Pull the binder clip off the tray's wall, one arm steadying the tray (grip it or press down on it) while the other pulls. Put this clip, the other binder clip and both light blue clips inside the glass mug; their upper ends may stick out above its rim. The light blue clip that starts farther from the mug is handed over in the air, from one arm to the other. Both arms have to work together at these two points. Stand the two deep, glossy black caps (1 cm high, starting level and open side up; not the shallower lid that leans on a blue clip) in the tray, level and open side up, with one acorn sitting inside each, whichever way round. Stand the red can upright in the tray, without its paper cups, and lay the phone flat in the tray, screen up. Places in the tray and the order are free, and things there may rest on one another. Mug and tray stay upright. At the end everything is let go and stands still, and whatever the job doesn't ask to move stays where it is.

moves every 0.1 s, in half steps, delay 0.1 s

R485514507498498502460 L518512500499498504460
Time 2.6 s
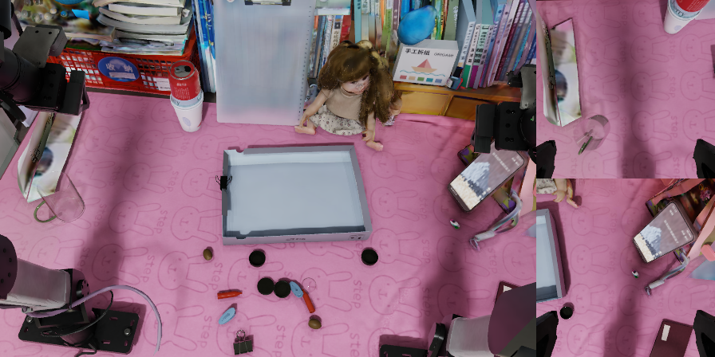C554 R593635366505588547599500488090 L416634387506587548599501487090

R470528516497494507460 L536524499497496507460
R445550529496490511460 L569546499496494513460
R428566538495488517460 L583558498498486519469
R410580552494486522460 L598566499500480522479
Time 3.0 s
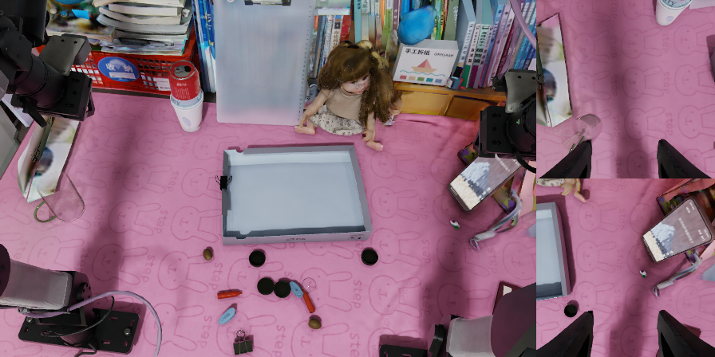C554 R587640367501590544600502493032 L426640386504589545598504482034

R400586560494488524477 L599570505505472524493
R393590568497488525500 L600576511505468526500
R389590568499488527500 L601582515505464526500
R391586570499488527500 L601582515505464527500
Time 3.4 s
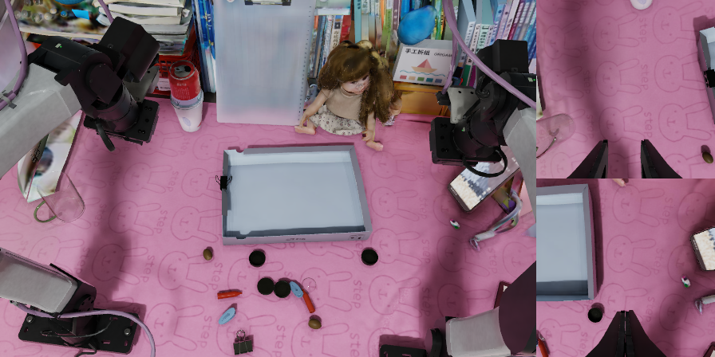C554 R572656374488592537599512502000 L447652385493591542597516482021

R390586572499488529500 L600580511507466527500
R388586573499486529500 L604574510507468525500
R385588569497486529500 L608566512509470525500
R383586568497486529500 L605564508509472525500
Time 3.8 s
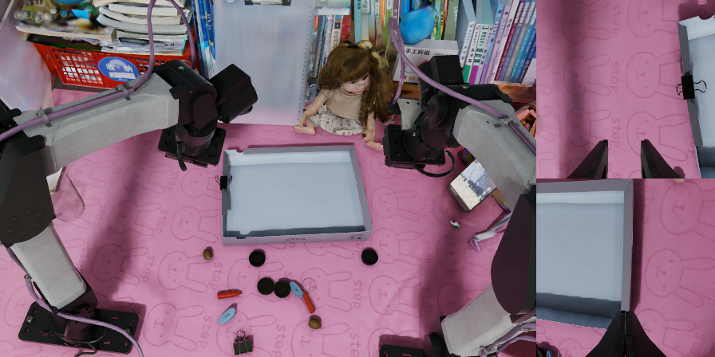C554 R556672384475592531597523510000 L468668386476589538595530490021

R382586566498484531500 L600566501505474527500
R393580557497486529500 L567566499501478528500
R404574551499486529500 L539564503501480528500
R431564542502492522500 L493552505501484524500
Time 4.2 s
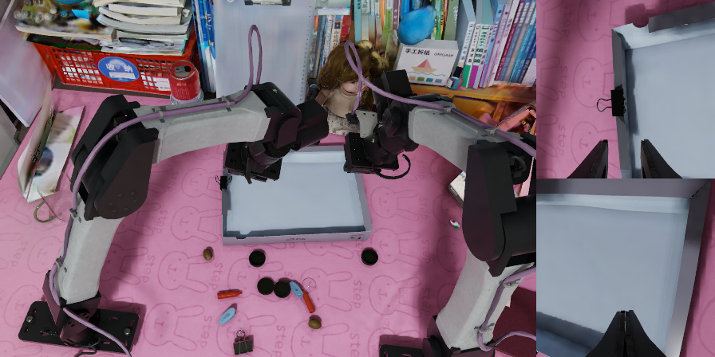C554 R540688392463590523593534516000 L489682387466586537593537498021

R450560534505494517500 L467540510502488520500
R468550525506498511500 L461518508501492516500
R478550510504498509500 L465508507502494512500
R484536501501498506500 L473502505502496512500
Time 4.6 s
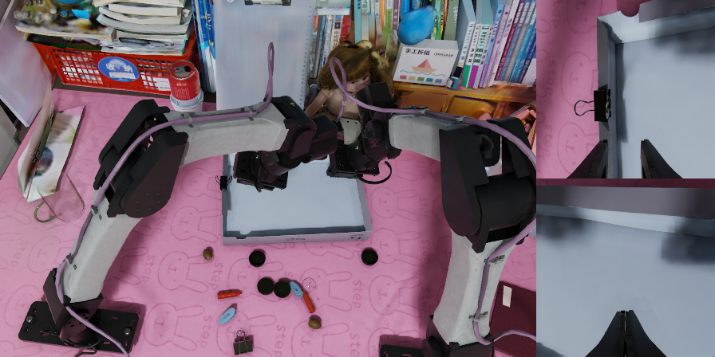C554 R534698397457587524590539518000 L490689388461585535591541501021

R485520499 L476500503502498512500
R485508499 L476498501500498512500
R487506496 L476498501500498512500
R488508492 L476498501500498512500
